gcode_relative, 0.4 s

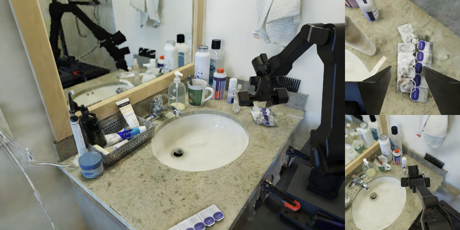R 290 -319 57, 21 -46 -86, -81 -57 11, 56. Camera 37 577 524, 54 -67 -51, -78 -62 -1

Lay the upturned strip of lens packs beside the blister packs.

G91 G1 X2.6 Y-6.5 Z-9.6
